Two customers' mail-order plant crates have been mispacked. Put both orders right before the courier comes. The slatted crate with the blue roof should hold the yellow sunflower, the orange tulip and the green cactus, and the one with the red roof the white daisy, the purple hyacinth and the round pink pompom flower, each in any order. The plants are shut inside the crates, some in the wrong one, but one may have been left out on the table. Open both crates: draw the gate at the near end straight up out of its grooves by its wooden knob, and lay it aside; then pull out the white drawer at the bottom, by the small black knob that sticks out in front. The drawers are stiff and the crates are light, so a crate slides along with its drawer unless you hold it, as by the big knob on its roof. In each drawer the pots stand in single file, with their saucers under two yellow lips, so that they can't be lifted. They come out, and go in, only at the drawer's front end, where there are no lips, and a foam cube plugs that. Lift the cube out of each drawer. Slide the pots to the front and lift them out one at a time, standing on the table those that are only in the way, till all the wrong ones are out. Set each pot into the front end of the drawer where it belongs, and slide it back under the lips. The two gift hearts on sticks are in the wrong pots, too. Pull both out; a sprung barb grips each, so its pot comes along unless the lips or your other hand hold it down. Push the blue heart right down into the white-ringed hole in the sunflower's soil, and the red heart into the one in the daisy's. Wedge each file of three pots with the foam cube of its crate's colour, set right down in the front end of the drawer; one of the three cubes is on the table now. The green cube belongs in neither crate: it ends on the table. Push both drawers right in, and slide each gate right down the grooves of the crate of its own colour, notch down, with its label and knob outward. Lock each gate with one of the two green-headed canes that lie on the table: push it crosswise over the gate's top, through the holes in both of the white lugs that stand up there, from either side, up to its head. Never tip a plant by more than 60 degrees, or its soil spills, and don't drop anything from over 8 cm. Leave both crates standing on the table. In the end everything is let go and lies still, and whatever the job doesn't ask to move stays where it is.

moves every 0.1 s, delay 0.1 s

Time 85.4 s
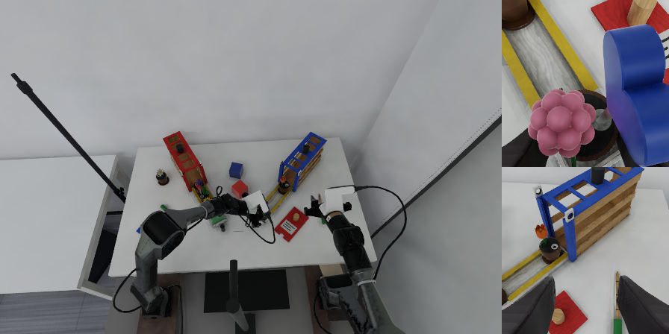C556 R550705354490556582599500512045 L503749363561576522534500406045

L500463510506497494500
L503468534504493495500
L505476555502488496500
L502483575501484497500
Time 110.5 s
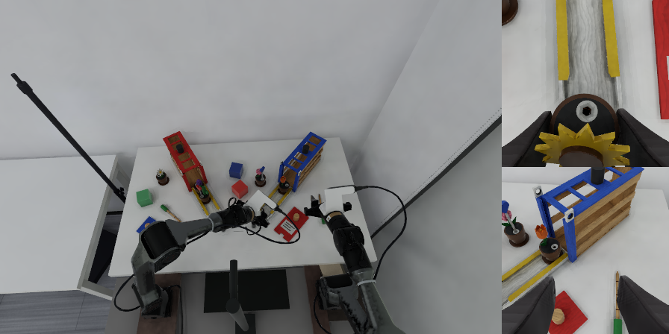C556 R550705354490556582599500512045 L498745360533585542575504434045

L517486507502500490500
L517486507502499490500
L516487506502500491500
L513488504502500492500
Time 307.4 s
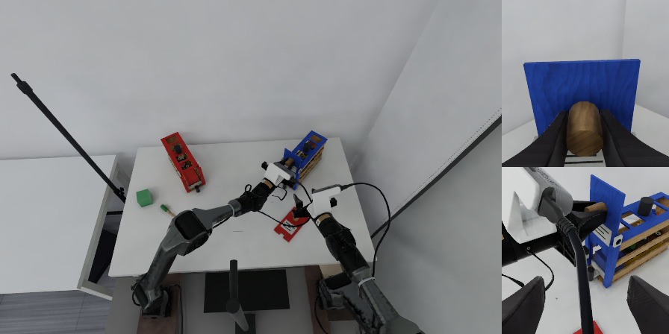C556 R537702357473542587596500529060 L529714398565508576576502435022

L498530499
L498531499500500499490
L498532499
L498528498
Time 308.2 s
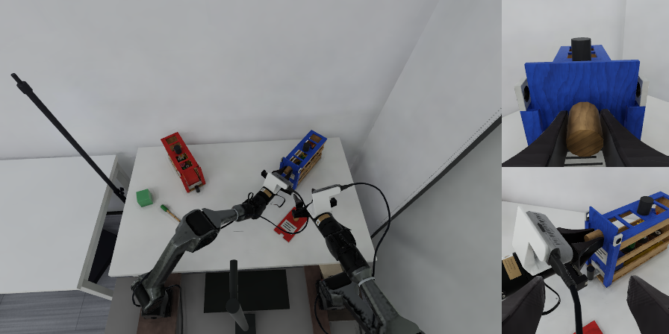C556 R537702357473542587596500529060 L529727398565503576576502435022

L498532497496501503490
L498531498495500504490
L498531498495500505490
L498530497494500505490
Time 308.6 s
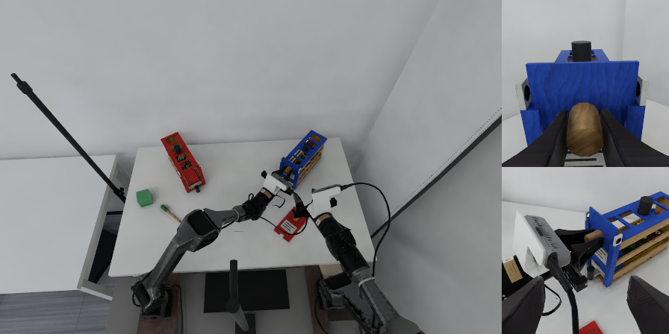C556 R537702357473542587596500529060 L529729398565501576576502435022

L498521498496500504490
L497516498496500503490
L497515498496500503490
L498515498496500503490
L498514498497501503490
L498513498497501503490
L498513498497501503490
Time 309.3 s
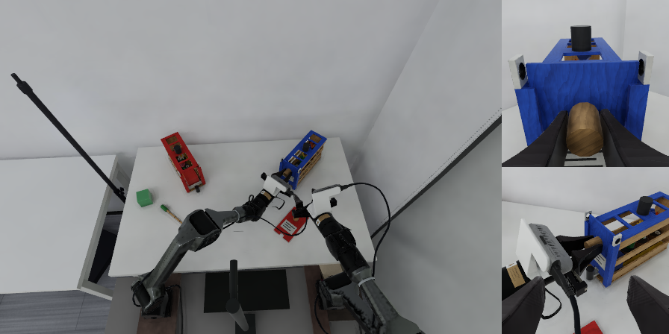C556 R537702357473542587596500529060 L529732398565503576576502435022

L499510498497500502490
L500507498
L500505499
L500504500
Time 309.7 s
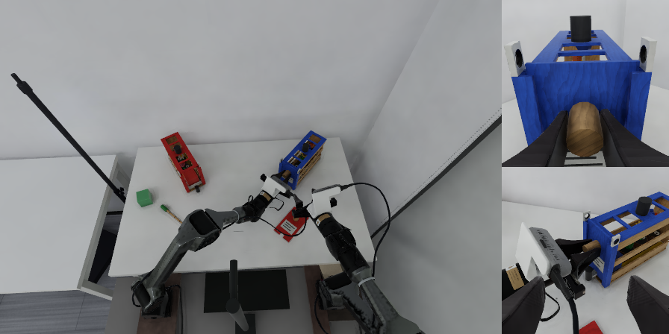C556 R537702357473542587596500529060 L528734398565505576576502435022

L500502500
hold
hold
R500500500500500500480 L500501500500500501530
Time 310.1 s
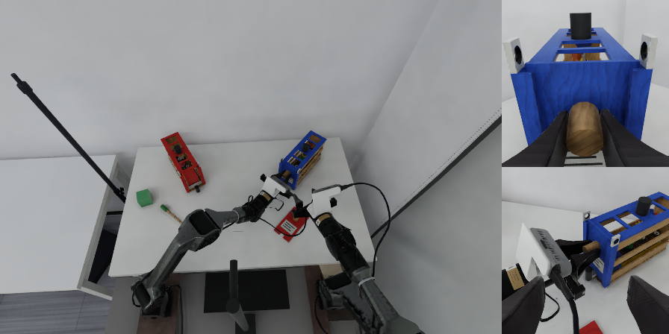C556 R537702357473542587596500529060 L528734398565506576576502435022

R500500500500500500480 L500501500500500501530
R500500500500500500490 L500498501501500500523
L501483503504500496500
L502474503506500494500
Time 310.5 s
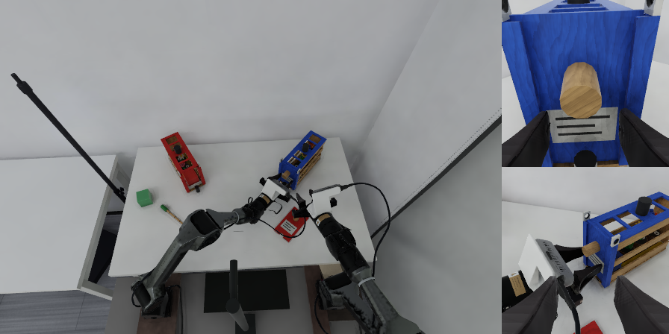C556 R537702357473542587596500529041 L527742397565514575575502434050

L503475503505500494500
L502479502504500495500
R506506499496502499500 L497484494503500497500
R513512497492504497500 L492490486
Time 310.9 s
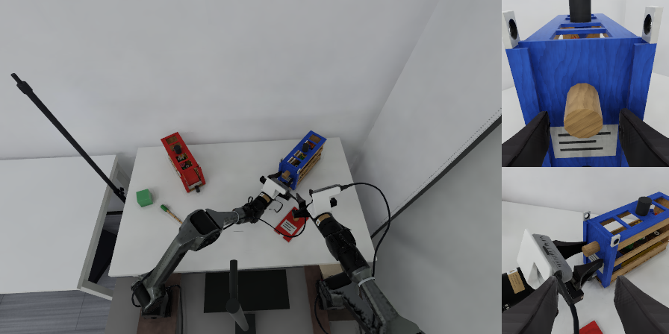C556 R537702357473542587596500529041 L527737397565509576576502435050

R522524494484507495500 L479491480501502499500
R528533490478509494500 L471490475501504499500
R531543487469510495500 L464476475503511498500
R532549484464510496500 L460462477505516497500
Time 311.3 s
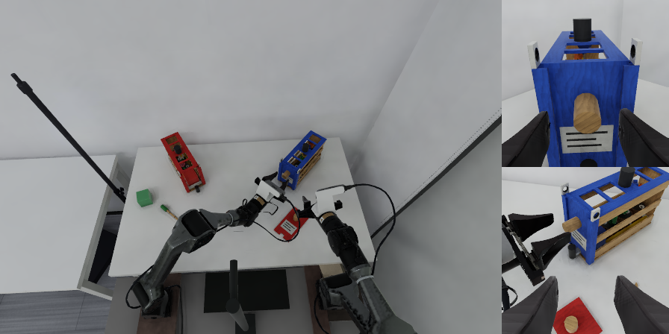C556 R545709356484556581598499521041 L521731391567505574574502433050

R530553485460509498500 L457460472504522498500
R528555485458508499500 L457465464501525499500
R526556490459508500500 L479485473498527501500
R524558492459508501500 L501501487495527503500
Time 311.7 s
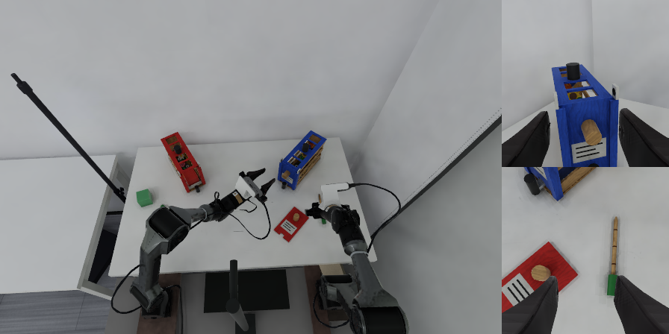C556 R555725354495585553600500509041 L507713383582497557557504418050

R520553494465507501500 L526519511494520504500
R518548493470506500500 L540528529494512503500
R512536490477504500500 L541536536494505503500
R508526488482503500500 L535539536494501503500
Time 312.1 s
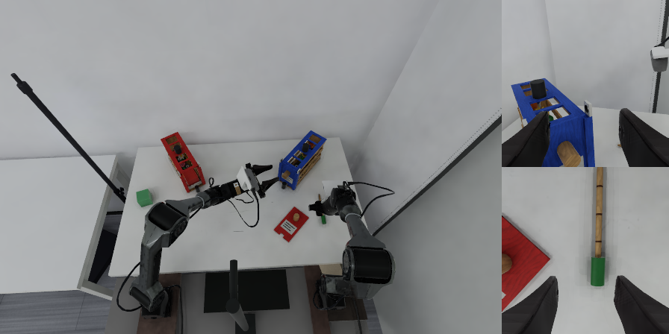C556 R562742357499597523600501501041 L515711386593496536536505407050

R503513485487501500500 L526534528494499503500
R501505483490500500500 L519528521495498502500
R499500481492500500500 L510521514495497502500
R499499480492500500500 L504516510495496502500
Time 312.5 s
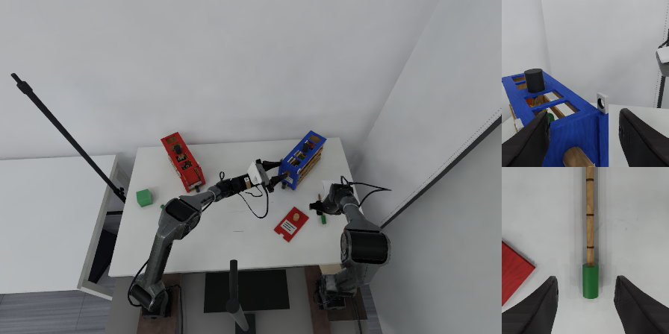C556 R564747359500599516600500499041 L524718393595498533533505406050

R499500480492500500500 L501513508495496501500
R498499480492500500500 L501512507495496501500
R498499482493500501500 L501512507495496501500
R498499486495500501500 L500512507495496501500
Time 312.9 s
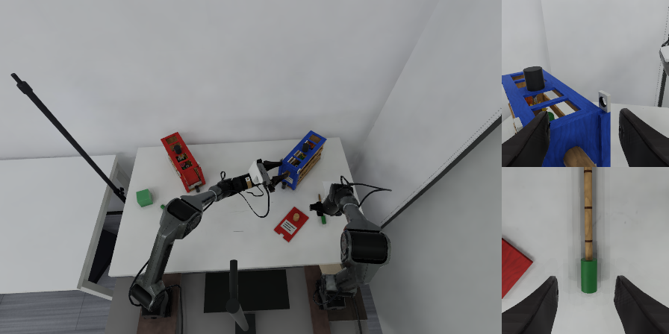C556 R564747357501599513600499499041 L524719394595499533533505406050

R498499490497500500500 L500510506496496501500
R499500494 L499506505497497500500
R499501496 L499502503
R499501498
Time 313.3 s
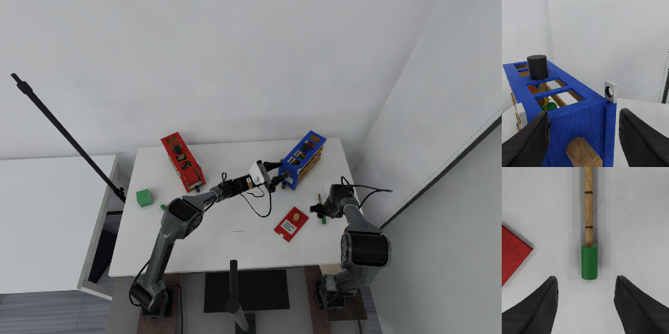C556 R564746354501600510600500499041 L524722395593501535535502407050

hold
hold
hold
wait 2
R502509499 L506504501500500500460
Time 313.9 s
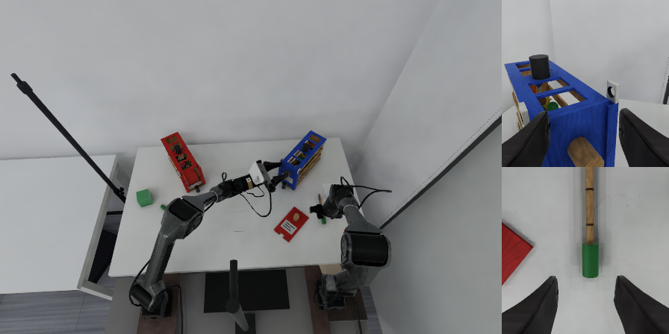C556 R564747354501600509600499499041 L524722396593501536536501407050

R504518497 L513507503500500500460
R504526500 L517508504500499500465
R504531503 L517508504500499500485
R503529505 L511503503
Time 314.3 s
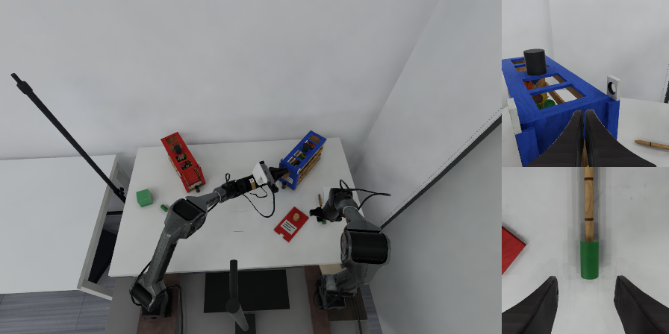C556 R564752352501600509600499499041 L528725396593502536536501407000

R503524505 L506499503
R503515505 L502497502
R502508504 L501495501
R502505503 L501495501
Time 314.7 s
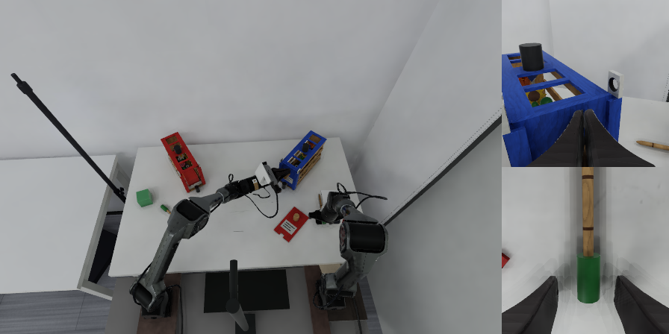C556 R565758353501600509600499500041 L530727397593502537537500407000

R501504502 L501495501
R501504502 L501496500
R501503502 L500498500
R501502502
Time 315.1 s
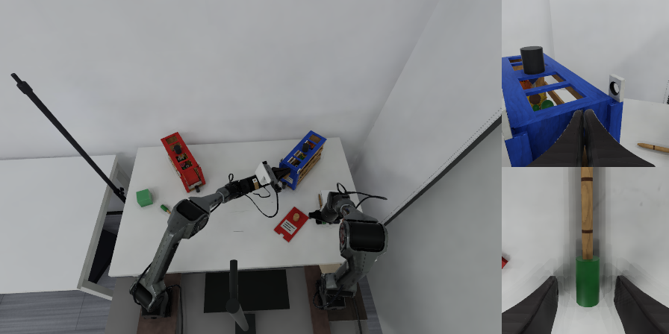C556 R565758354501600509600499500041 L530726397593501537537501407000

hold
hold
hold
hold
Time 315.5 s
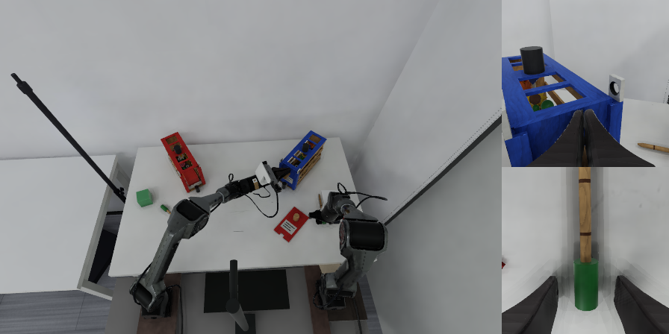C556 R565759354501600509600499499041 L530726397593501537537501407000

R500500500500500500460 L500503500
R500500500500500500460 L500507500
R500500500500500500475 L500511500
R500500500500500500486 L500514500
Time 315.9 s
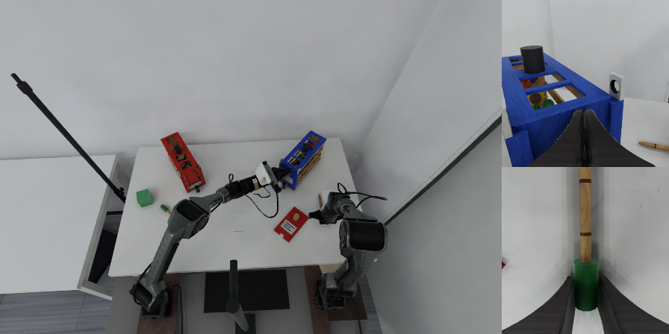C556 R565759354501600509600499499015 L530727397593502537537501407000

R500491500500500500486 L501515500
R500482500500500500486 L501515499
R501468501502496498490 L500519499
R502457503504491496490 L500523499
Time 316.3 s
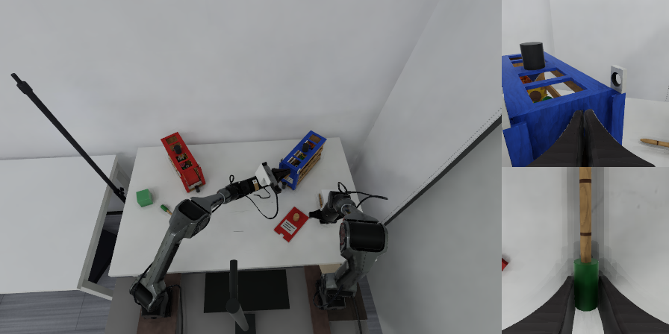C556 R565757354501600510600499499015 L530728398593499537537502407000

R506456506507481490490 L500522499
R509459509509472485490 L499522499498500503500
R511459510510466480490 L499522499497500504500
R511457512511464477490 L499523499497500504500
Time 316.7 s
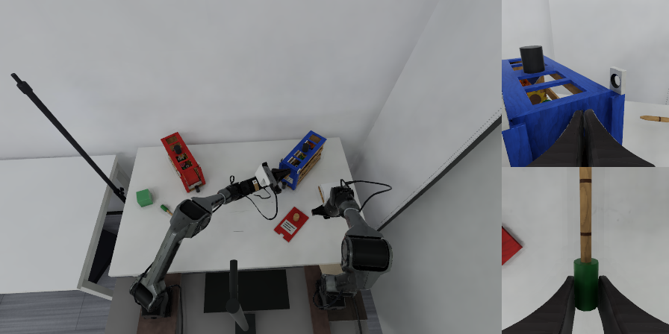C556 R567744356507598518598490518015 L530728398593497536537503407000

R511455512511465476490 L499523499497500504500
R511454513512466475490 L499522499497500504500
R507459514510471478490 L499522499497500504500
R504465516508475481490 L499521500497499504500
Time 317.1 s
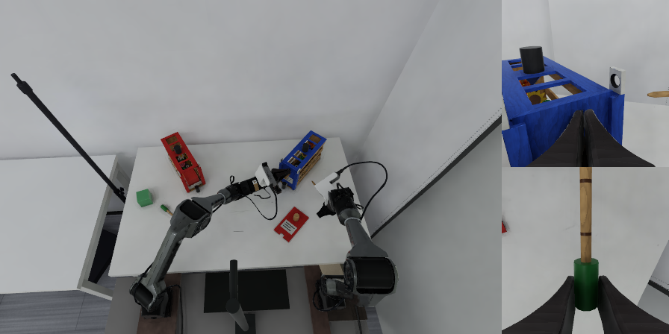C556 R570732359518592534580466550015 L530728398593496536536503407000

R497475521506481486490 L499521500497499504500
R492483524504485490490 L499521499497500504500
R490490524502490494490 L499521499497500504500
R490495523501492496490 L499521499497500504500
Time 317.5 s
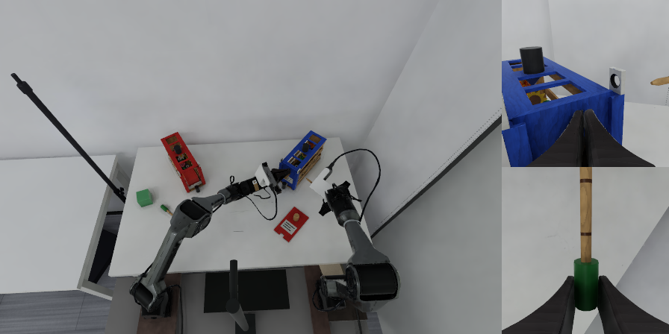C556 R568726364521588542564455562015 L530728397593496536536503407000

R494496517501495497490 L499521500497499504500
R498495511502496497490 L500521500497499505500
R500494508502497497490 L500521500497499505500
R500494507502498497490 L499521500497499505500
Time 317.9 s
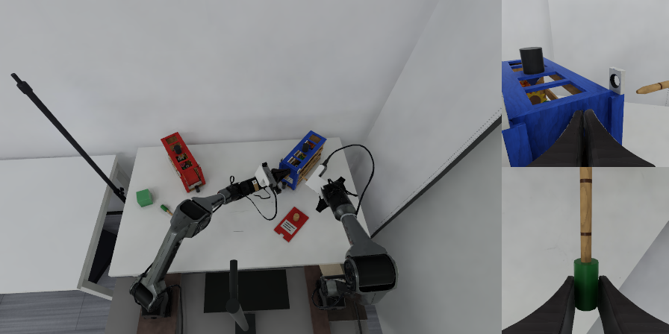C556 R566727367520589542562455565015 L530728397593495536536503407000

R500494507502498497490 L499521500497499505500
R501494506502498497490 L500521499496499505500
R501495505502499498490 L500521500496499505500
R501497503 L499521500496499505500
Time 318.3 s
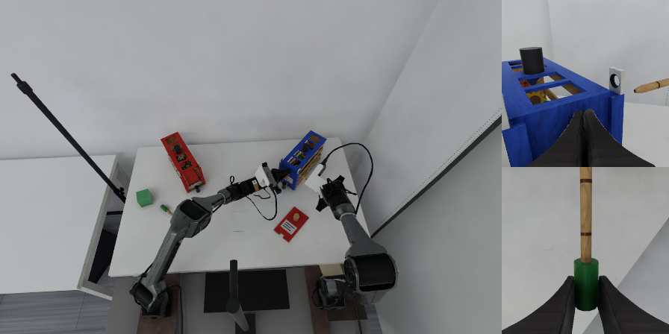C556 R566726368521588543559454566015 L530728397593495536536503407000

R500498502 L499521500496499505500
L500521500496499505500
L500521499497499505500
L499521500496499505500
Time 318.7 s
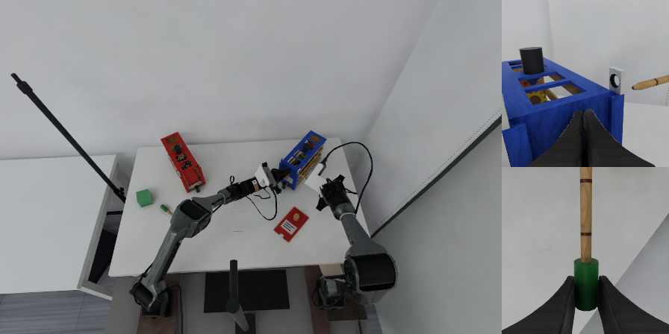C556 R566725368521587544559453566015 L530728397593495536536503407000

L499521500496499505500
R499498502 L499520500496499504500
R499496503502499500490 L499520500497500504500
R498495504 L500520499497500505500
R498495504502499500490 L499520500496499504500
R499495503 L499520500496499504500
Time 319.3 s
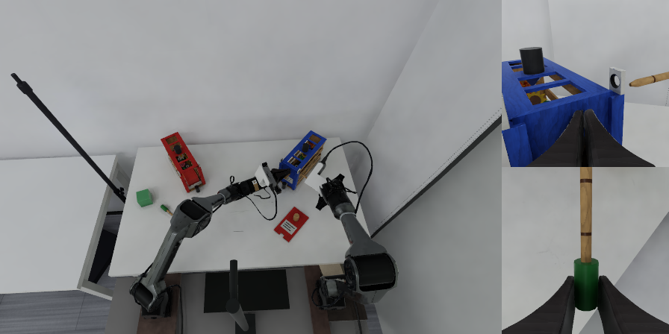C556 R566724369521587545559452565015 L530728398593495536536503407000

R499497502 L499520499497499505500
R500498501 L499520499497499505500
L499520499497500505500
L499520499496500505500
L499520500496499504500
L499520500497499504500
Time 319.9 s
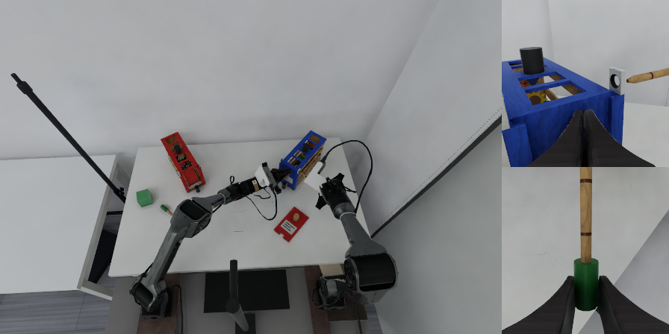C556 R565724370521587545559452565015 L530728398593495536536503407000

L500520499497500505500
R501499500 L499520500497499505500
R502498499501501500490 L499520500497499505500
R503499498 L499520499497499505500
R503499498 L499520499497499505500
R502499498 L499520500497499505500
R502500498 L499520500497499505500
R502500498 L499520499497500505500
R502500498 L500520499497500505500
R502500498 L499520500497499505500
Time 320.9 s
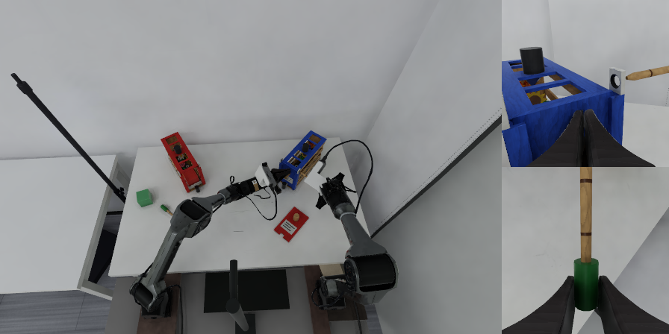C556 R566723370521586546559451565015 L530728398593495536536503407000

R501501498 L499520500497499505500
L499520499497499505500
L499520499497499505500
L499520500497499505500
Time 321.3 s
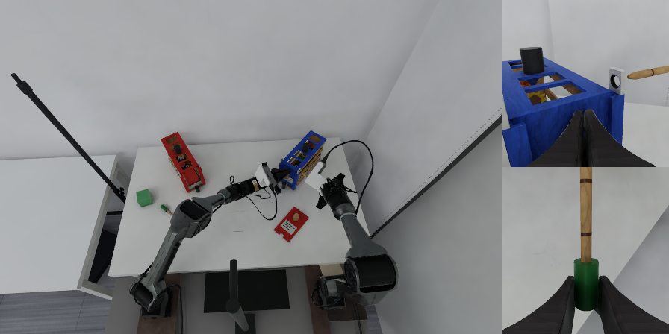C556 R566723370521586546559451564015 L530728398593495536536503407000

L499520499497500505500
L499520499497499505500
R501500500 L499520500497499505500
R502501499 L499520500497499505500
R502501499 L499520499497499505500
L499520499497500505500
L499520499497500505500
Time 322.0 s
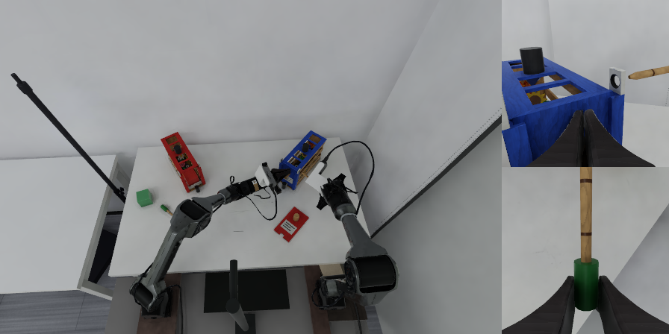C556 R567724369522586546559451564015 L530728398593495536536503407000

L499520500497499505500
L499520500497499505500
L499520499497499505500
L499520499497499505500
L499520500497500505500
R498500502 L499520500497500505500
R496500504 L499520500497499505500
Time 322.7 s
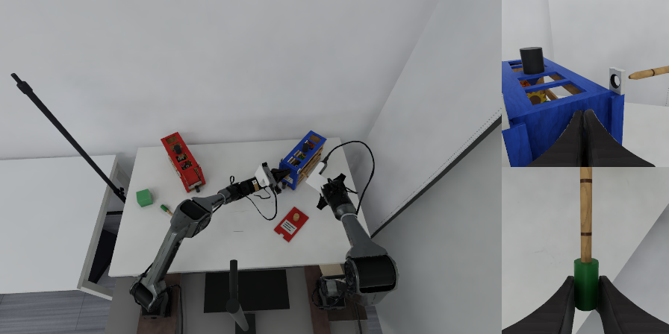C556 R567724369522586546559451564015 L530728398593495536536503407000

R495500506500499501490 L499520499497499505500
R494500507 L499520499497499505500
R493500509 L499520499497499505500
R492501509499498500490 L499520500497499505500
R491501509 L499520500497500505500
R492501509499498500490 L499520500497499505500
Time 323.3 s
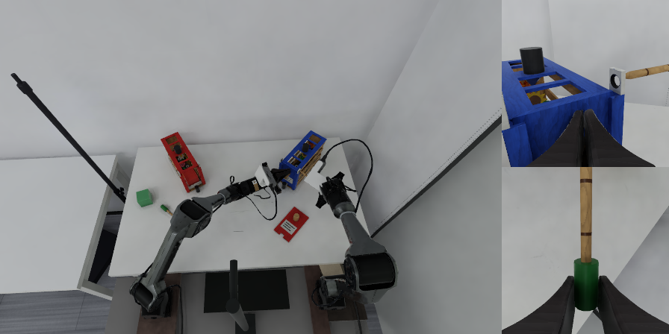C556 R565723371521586547558451565015 L530728398593495536536503407000

R492501509 L499520500497499505500
R493501508499498500490 L499520499497499505500
R494501506 L499520499497499505500
R496501504 L499520500497500505500
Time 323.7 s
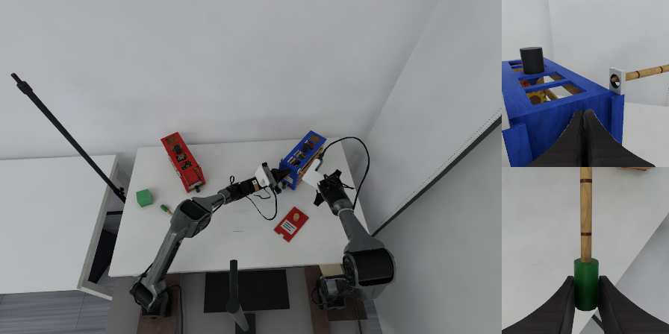C556 R564723373520586547557451566015 L530728398593495536536503407000

R497501503 L499520500497499505500
R497500503 L499520500497499505500
R497500502 L499520499497499505500
R497500502 L499520499497499505500
R497500502 L499520500497500505500
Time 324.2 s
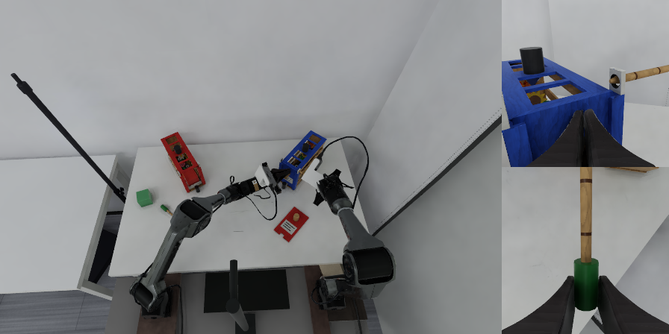C556 R563723374520586547556451566015 L530728398593495536536503407000

R498500501 L499520500497500505500
L499520500497499505500
L499520500497499505500
L499520499497499505500
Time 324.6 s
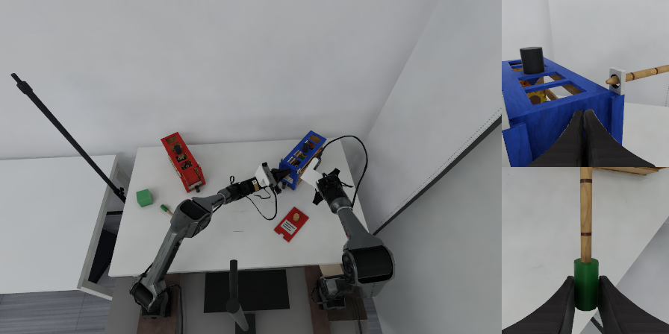C556 R563723374520586547556451567015 L530728398593495536536503407000

R496501503 L499520500497499505500
R491501507 L499520500497499505500
R488500511 L499520499497499505500
R488500512500499500490 L499520499497500505500
R489499512 L499520500497500505500
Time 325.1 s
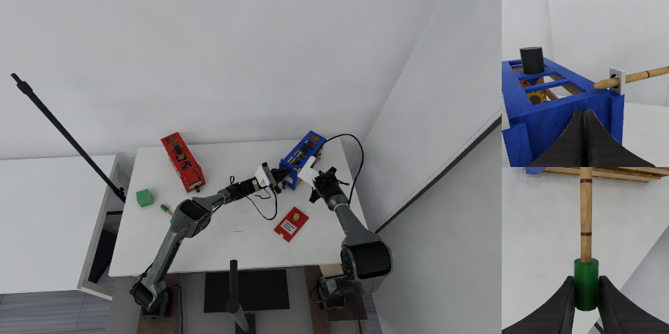C556 R559724377519587546557452567015 L530728398593495536536503407000

R490499512 L499520500497499505500
R490499512 L499520499497499505500
R491499511 L499520499497499505500
R492499509 L499520500497499505500
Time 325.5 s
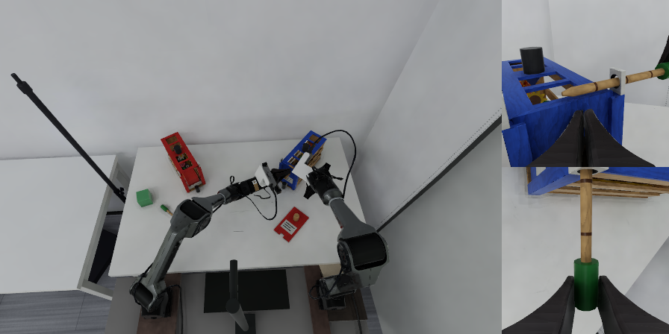C556 R555724381518587546557452567015 L530728398593495536536502407000

R493499508 L499520499497500505500
R494499507 L499520499497500505500
R494499507 L499520500497499505500
R495498506 L499520500497499505500
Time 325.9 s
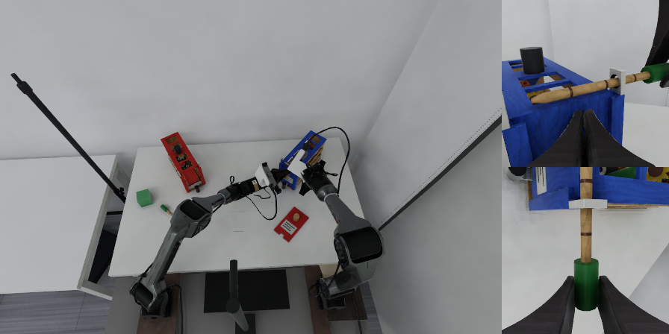C556 R551724384518587546557452567015 L530728398593495536536502407000

R495498505 L499520500497499505500
R496499504 L499520500497499505500
R497499504 L499520499497499505500
R497499505 L499520499497499505500
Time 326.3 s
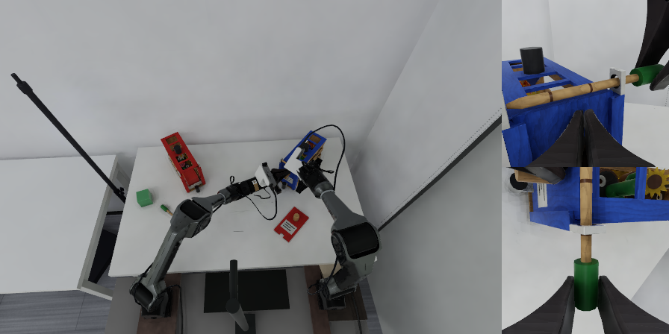C556 R548724386518587546557452567015 L530728398593495536536502407000

R496499505500499498490 L499520499497500505500
R495499505 L499520499497500505500
R495499505 L499520500497499505500
R494498507 L499520500497499505500
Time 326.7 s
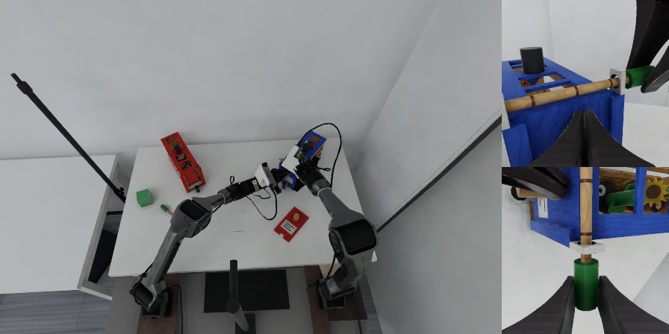C556 R546724388518587546556453568015 L530728398593495536536503407000

R494499507 L499520499497500505500
R497499505 L499520499497499505500
R498499504 L499520500497499505500
R498499504 L500520499497500505500
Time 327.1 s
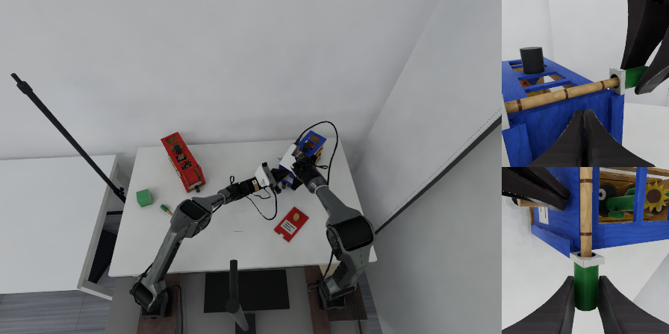C556 R545723389519587545556453568015 L530728398593495536536502407000

R498499504 L500520499497500505500
R498499504 L500520499497500505500
R498499504 L500520499497500505500
R498499504 L500520499497500505500
R499499504 L500520499497500505500
R498499504503499500520 L500520499497500505515
R498499504503499500520 L500520499497500505515
R498499504503498500515 L500520499497500505511
R502497501 L500519498497500504500
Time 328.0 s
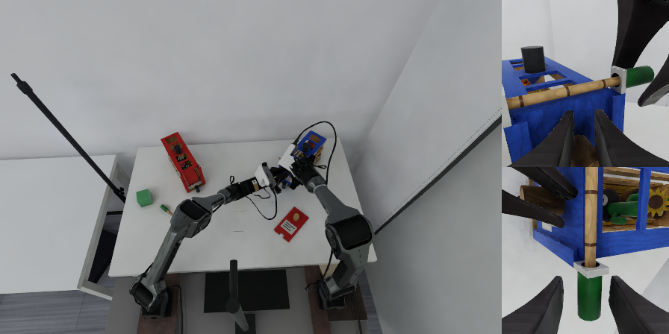C556 R543724390518587546556453568033 L530728398593495536537502407014

R504497499 L500519498497500505500
R504497498 L500519498497500505500
R503496498 L500519498497500505500
R503496499 L500519499497500505500
